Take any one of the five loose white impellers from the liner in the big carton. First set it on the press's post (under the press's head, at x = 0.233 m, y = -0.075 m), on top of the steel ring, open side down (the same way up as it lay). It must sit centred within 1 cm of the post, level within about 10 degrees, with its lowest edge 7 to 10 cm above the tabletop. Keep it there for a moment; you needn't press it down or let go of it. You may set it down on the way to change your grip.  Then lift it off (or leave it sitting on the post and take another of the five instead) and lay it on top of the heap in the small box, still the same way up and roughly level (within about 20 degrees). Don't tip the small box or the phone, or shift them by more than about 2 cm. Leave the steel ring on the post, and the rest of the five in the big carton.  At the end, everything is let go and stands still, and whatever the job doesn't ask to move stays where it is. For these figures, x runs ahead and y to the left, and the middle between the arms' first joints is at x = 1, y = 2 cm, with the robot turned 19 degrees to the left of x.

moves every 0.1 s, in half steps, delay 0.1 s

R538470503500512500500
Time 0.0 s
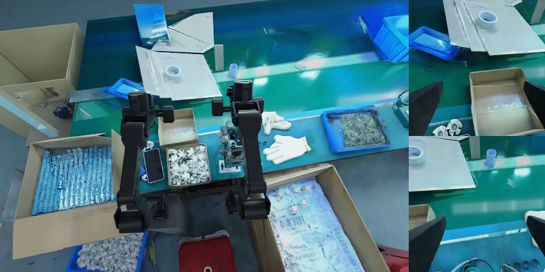C563 R530667370499567574600499502086 L447672366497564577600502502087

R578440507500524500500
R558454503500518500500
R518484500
hold
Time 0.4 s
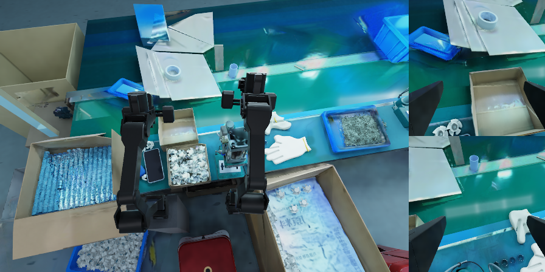C563 R540659370507567574600499492086 L447672366497564577600502502087

hold
hold
R504502502
R520510500498504500500
R540520498496510498500
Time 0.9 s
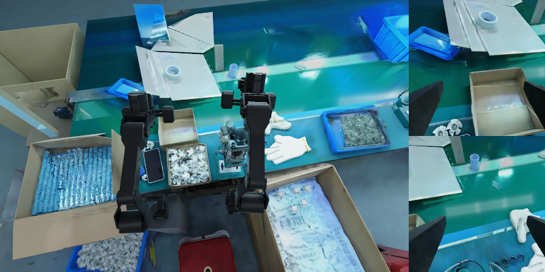C563 R541660371507567574600499491086 L447672366497564577600502502087

R563530493494514497500
R581534489494518497500
R598542480492522497500
R609550469490524499500
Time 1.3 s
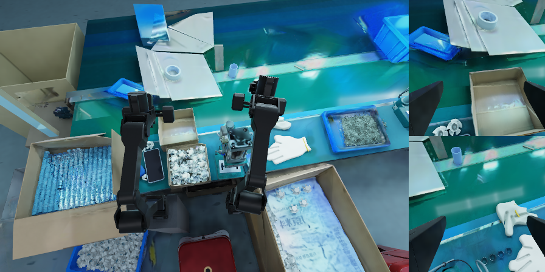C563 R554666369516570570598498480086 L447672366497564577600502502087

R618556456490528499500
R624562441490530501500
R625564427490532503500
R622568410490532503500
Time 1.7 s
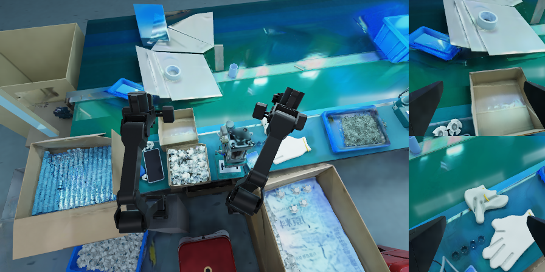C563 R578678359528575560592496461086 L447672366497564577600502502087

R618570396490534505500
R607572383490534505500
R591568373491534507500
R576570366493534507500
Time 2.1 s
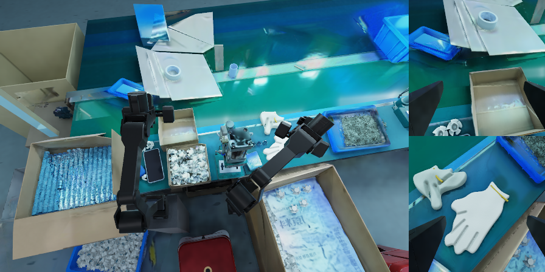C563 R601692337538580547581496441086 L447672366497564577600502502087

R562568365495534508500
R546564367495532508500
R529560372497530508500
R515556379497528508500
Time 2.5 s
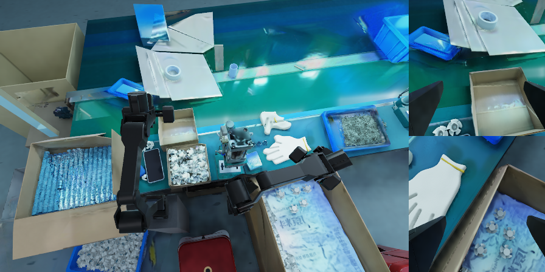C563 R612705310543584534565498424086 L447672366497564577600502502087

R505550392499526506500
R496544405499524506500
R493536421502520504500
R491528439502516502500
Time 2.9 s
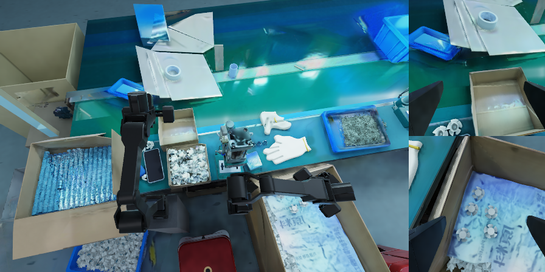C563 R613715289544586526550501413086 L447672366497564577600502502087

R492520457502510502500
R494512475500506502500
R497504490
hold
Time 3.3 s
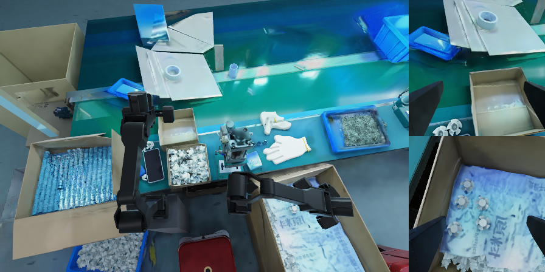C563 R612718282545586524544502410086 L447672366497564577600502502087

hold
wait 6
R502504498
R510516497
R516536495500498498500
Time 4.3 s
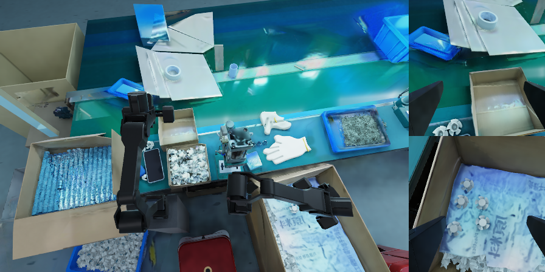C563 R612719281545586524544502410086 L447672366497564577600502502087

R522554496
R522568496502496498500
R522578496
R517588493502496498500
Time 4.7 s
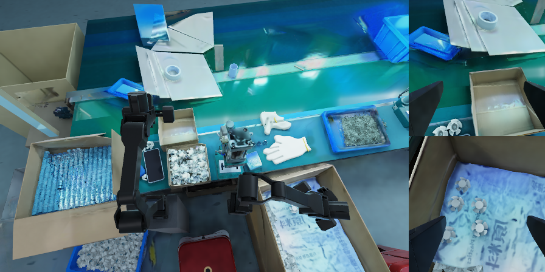C563 R617732280546585525545502411086 L447672366497564577600502502087

R510590495502496496500
R502590496502496496500
R494586499502496496500
R488580501
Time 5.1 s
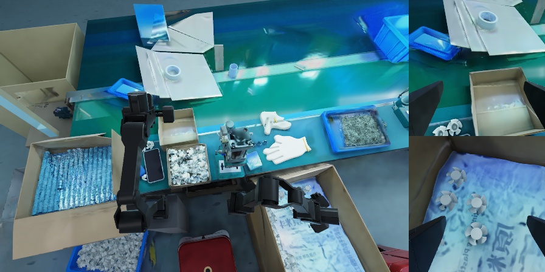C563 R617750280547584528548502412086 L447672366497564577600502502087

R482572500502496498500
R480560502
R480546504500496498500
R484534505
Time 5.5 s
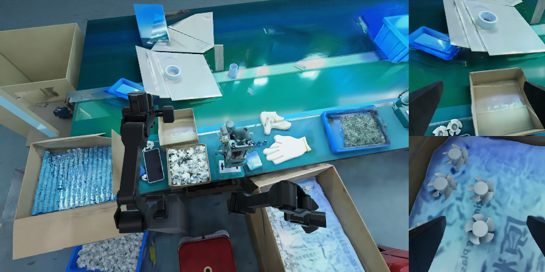C563 R614761280548583529550502413086 L447672366497564577600502502087

R490520501
R496508500
hold
hold
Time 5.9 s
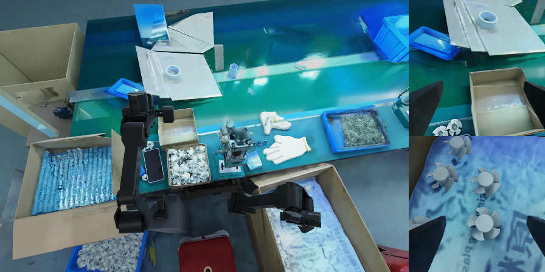C563 R612765280548583530550502413086 L447672366497564577600502502087

hold
hold
R500504502502498498476
R502508500502500498476
R502510500500500500489
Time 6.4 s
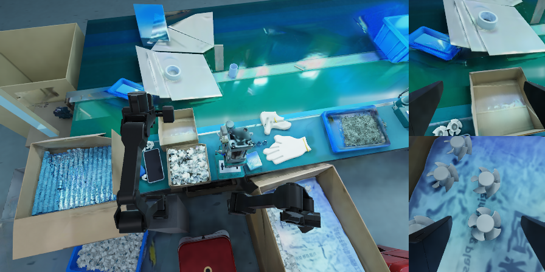C563 R612765280548582530551502414063 L447672366497564577600502502087

R502508500500500500509
R502508500
R504508500
R502508502
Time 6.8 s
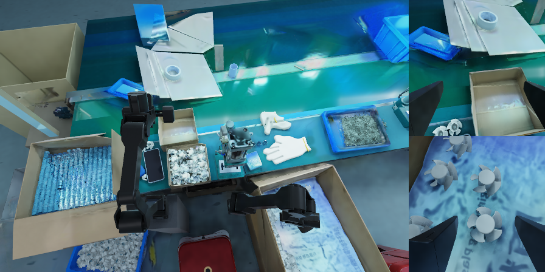C563 R613767280548582531551502414061 L447672366497564577600502502087

R502508500
R502508500
R502508498
R502508498
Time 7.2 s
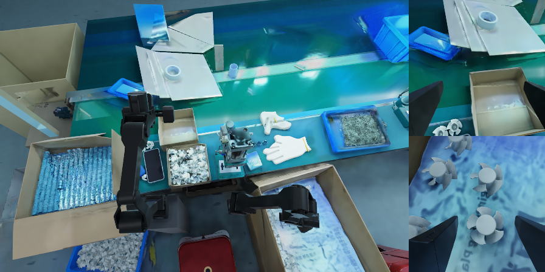C563 R613769281548582531551502414061 L447672366497564577600502502087

R502508500
R502508500
R500510500
R500510500
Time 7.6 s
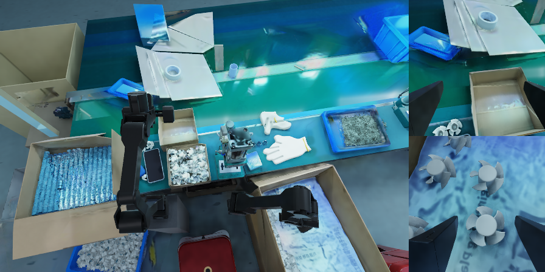C563 R613771281548582531551503414061 L447672366497564577600502502087

R500508500
R500508500
R500508498
R500506498
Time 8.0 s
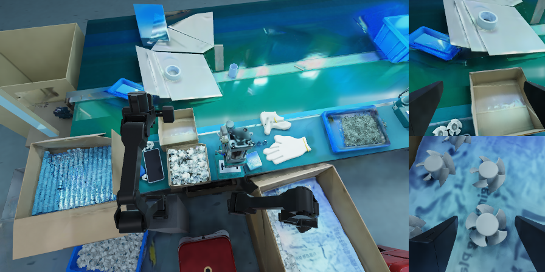C563 R613772281548582531551503414061 L447672366497564577600502502087

R502506498
R502508500
R500510500
R500508500
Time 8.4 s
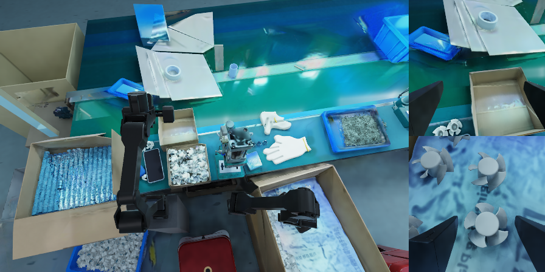C563 R613774281548582531551503414061 L447672366497564577600502502087

R500506500
hold
hold
hold
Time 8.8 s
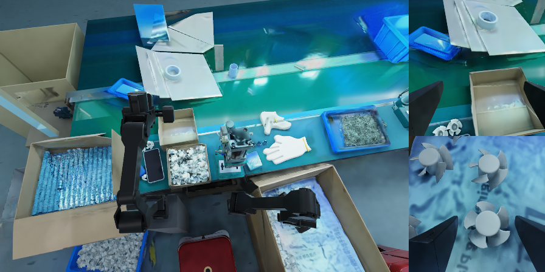C563 R613775281548582531551502414061 L447672366497564577600502502087

hold
R502500500500500500495
R502498500500500500495
R500500498500500500492
R498500500500500502492
R500498500500500500492
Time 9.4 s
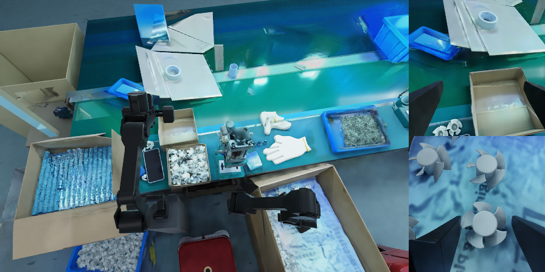C563 R613775281548582531551502414048 L447672366497564577600502502087

R500500500500500500492
R500500500500500500492
R498500500500500500492
R498500500500500500492
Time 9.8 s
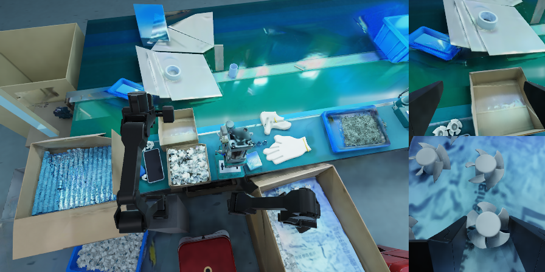C563 R613775281548582531551502414040 L447672366497564577600502502087

R498500500500500500495
R500500500500500500495
R500456500500500500506
R502408500
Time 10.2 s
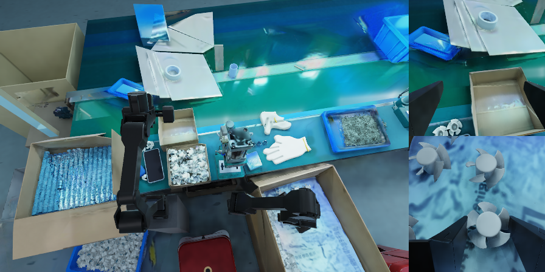C563 R613773281549582531551502414039 L447672366497564577600502502087

R498388502
R498386504
R495390512
R492392519500498498500
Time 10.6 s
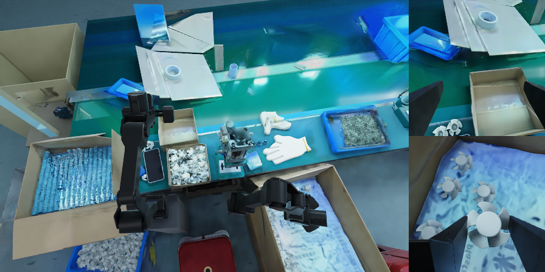C563 R613749282548582531551502414039 L447672366497564577600502502087

R487394529502496496500
R483394535502494496500
R476398540502494496500
R474400542502494496500
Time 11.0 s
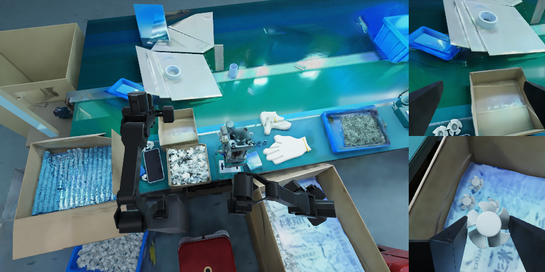C563 R609728288549581534554502416039 L447672366497564577600502502087

R470402546502494496500
R466402547503494494500
R462402547505494494500
R460406547505492494500
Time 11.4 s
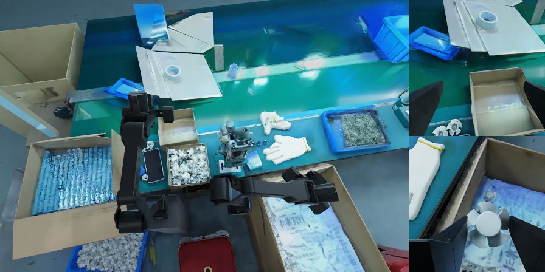C563 R604711296549579537557502418039 L447672366497564577600502502087

R456406544503492494500
R454408542503492494500
R452408540504494496500
R453408538505494494500
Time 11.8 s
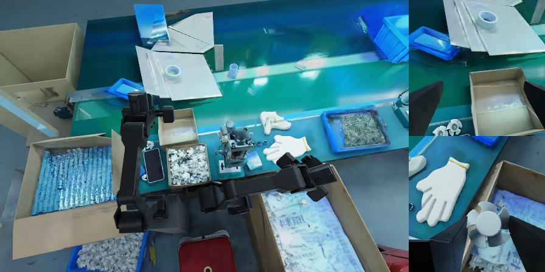C563 R595693305550576541562502421039 L447672366497564577600502502087

R449406534505492494500
R447406532505492494500
R445404527505492494500
R446404523505492494500
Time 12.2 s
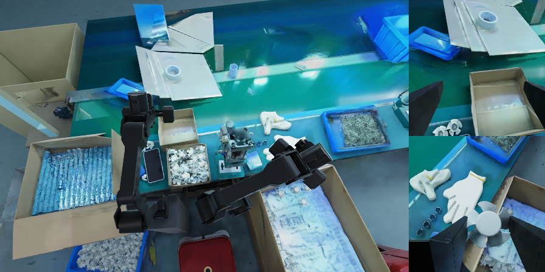C563 R584674312550573546566502425039 L447672366497564577600502502087

R446406519505492494500
R448404518505492494500
R451402514503494494500
R453398510503494494500
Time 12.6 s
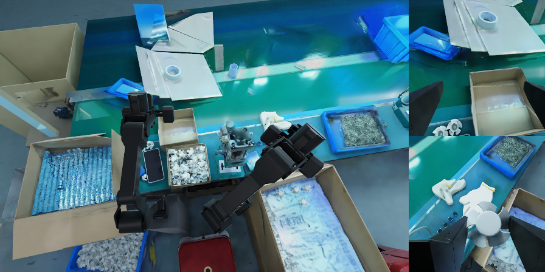C563 R574654316550570551571501429039 L447672366497564577600502502087

R474440504
R492482499
R502502502
hold
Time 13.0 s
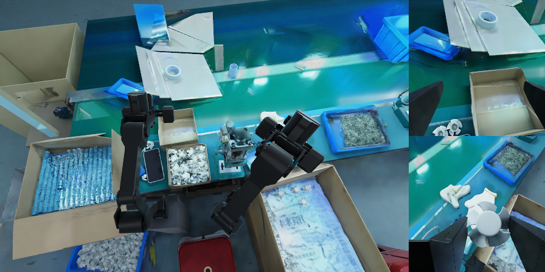C563 R569644317551568553572500430039 L447672366497564577600502502087

hold
hold
hold
R496498504502496500500
R481500512502488500500
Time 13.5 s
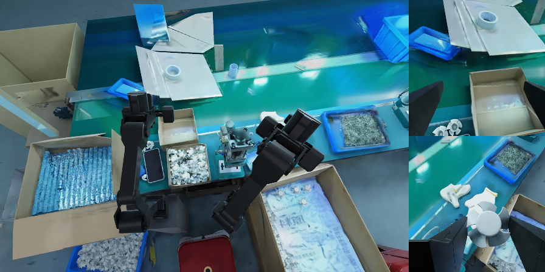C563 R569645317550569552572500431039 L447672366497564577600502502087

R460500523502476500500
R441502529500464498500
R427502530502458498500
R417502527502452498500
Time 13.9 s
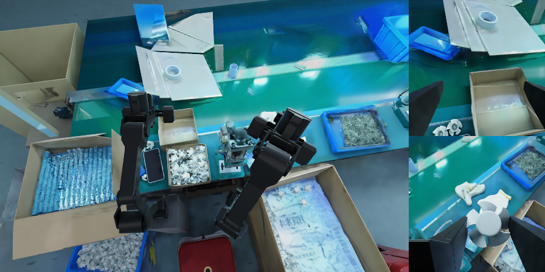C563 R558645323537568563586500449039 L447672366497564577600502502087

R410502520502448498500
R409502510504448498500
R413502502504450500500
R424502495504456500500
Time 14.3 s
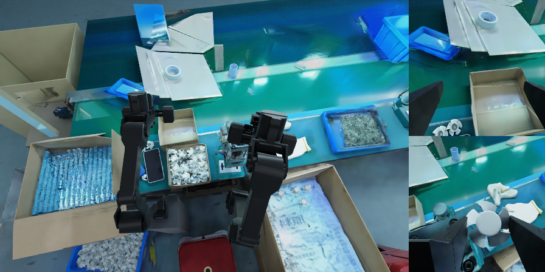C563 R542645325516566573598500479039 L447672366497564577600502502087

R436502492502462500500
R451504492502470500500
R474500494502482500500
R490500497500492500500
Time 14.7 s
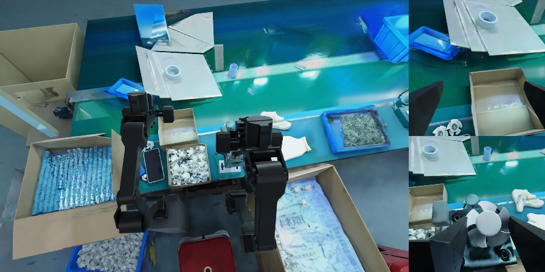C563 R531646324498565576600501502039 L447672366497564577600502502087

hold
hold
hold
hold
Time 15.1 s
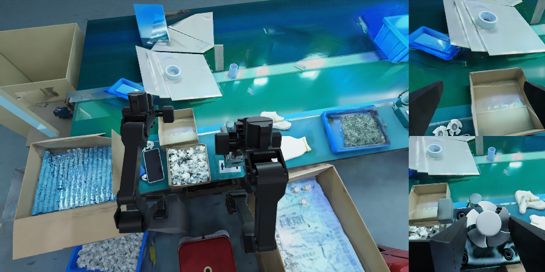C563 R530645324495565576600501505039 L447672366497564577600502502087

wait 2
R500504500
R500506500498500500500
R500508500496500500500
R500508500496500500500
R500510500496500500500
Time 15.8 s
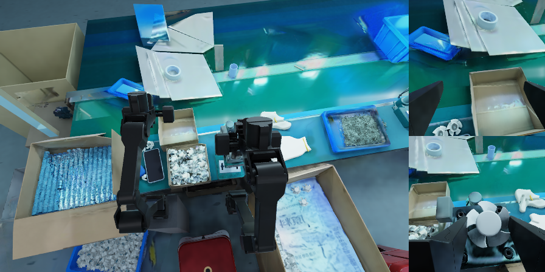C563 R530646323496566575600501505039 L447672366497564577600502502087

R500508500
R500508500
R500508500496500500500
R500508498
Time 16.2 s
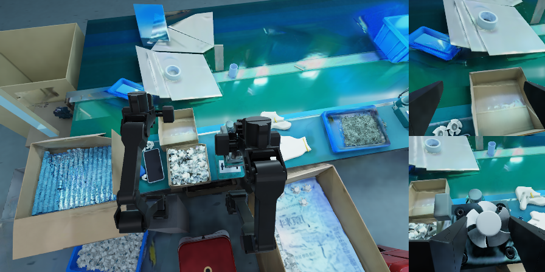C563 R530648324496567574600501505039 L447672366497564577600502502087

R500506498
R500510500
R500508502
R500500500
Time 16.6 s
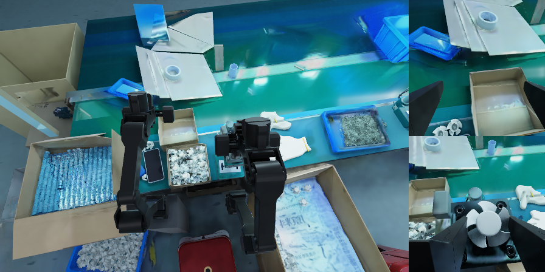C563 R530649323496567574600501505039 L447672366497564577600502502087

R500500500
hold
hold
hold
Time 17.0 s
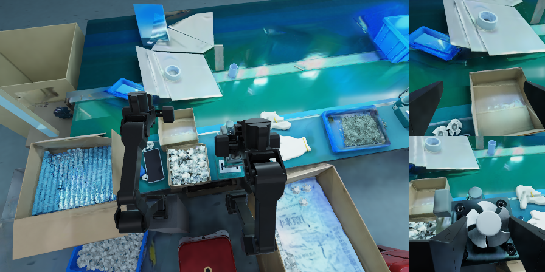C563 R530649323496567574600501505039 L447672366497564577600502502087

hold
R500500500502500500518
R500500500502500500518
R500500500500500500511
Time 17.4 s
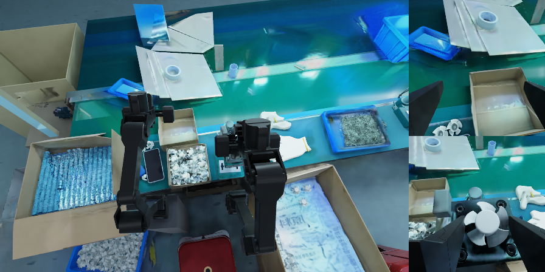C563 R530649323496567574600501505053 L447672366497564577600502502087

hold
hold
hold
hold
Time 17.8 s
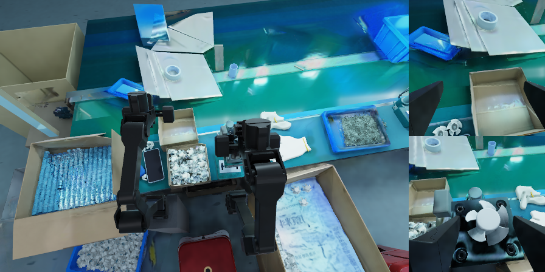C563 R530649323496567574600501505056 L447672366497564577600502502087

R500466500510500501500
R500432500520500502500
R500448500514502499500
R500484502
hold
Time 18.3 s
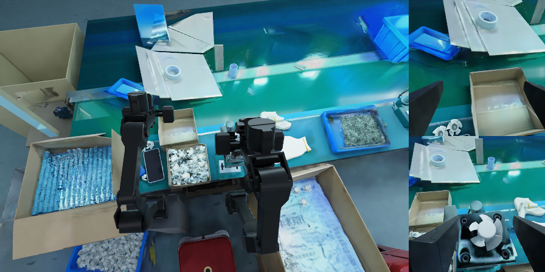C563 R530640323496560580600501504056 L447672366497564577600502502087

hold
hold
hold
hold
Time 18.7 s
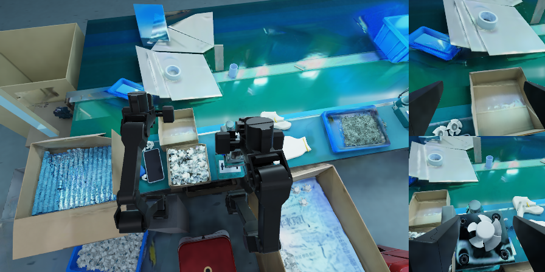C563 R530641323496561579600501504056 L447672366497564577600502502087

hold
R504500502
R513498511500508500500
R524498524500516500500
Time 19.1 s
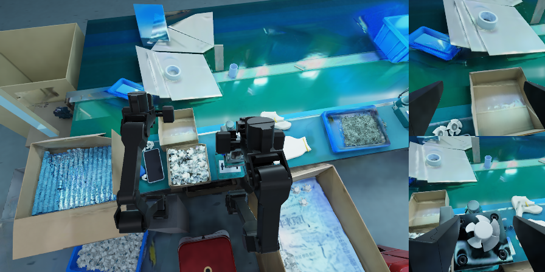C563 R531640323497561579600500503056 L447672366497564577600502502087

R541500536500526502500
R561502541500532502500
R576504545500536500500
R591506542498542500500
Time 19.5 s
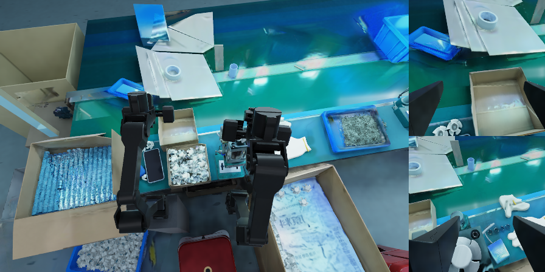C563 R540640331512561579599501484056 L447672366497564577600502502087

R607506537498546500500
R622510527498548500500
R633512514500548500500
R637514496500548500500
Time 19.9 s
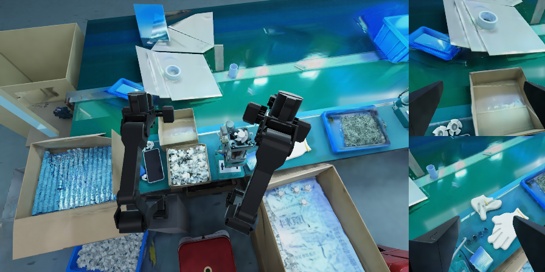C563 R563643338536563569588500453056 L447672366497564577600502502087

R636516482498548500500
R631516469498544502500
R620516458500540502500
R604516453500536500500
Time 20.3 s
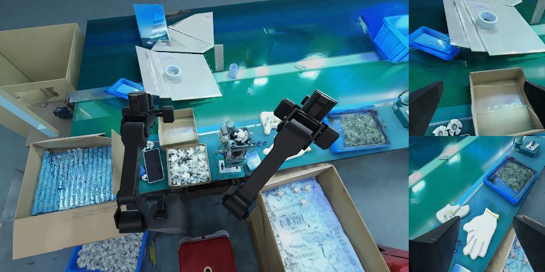C563 R590646334556564553569501427056 L447672366497564577600502502087

R584514457500530500500
R561512465500522500500
R536508477500512500500
R513502489
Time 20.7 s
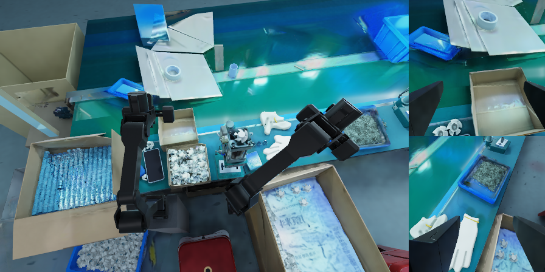C563 R605649326565563542554501416056 L447672366497564577600502502087

hold
hold
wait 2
L532472481508512499495
L560444461514522495495
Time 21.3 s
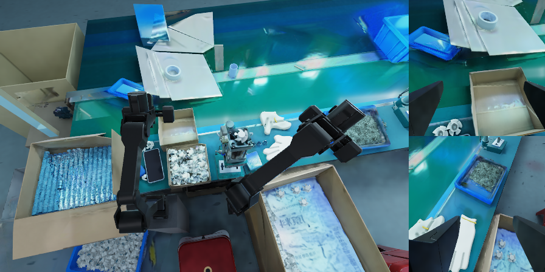C563 R606649325565563541553501415056 L448671366498563577600502501084

L575430450519528494495
L577430450519530494500
L575430450520530496494
L575430450518528496500
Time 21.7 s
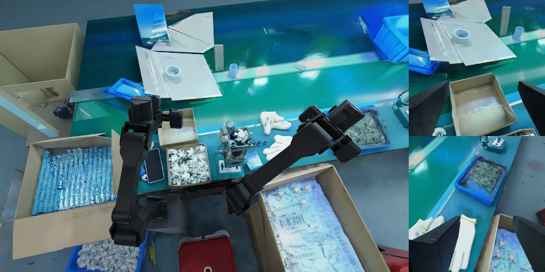C563 R606649325565564541553501415056 L464656355518551584598498480072

L575432450519528494494
L577432450519530494500
L575430450518528496495
L573428450519528494500
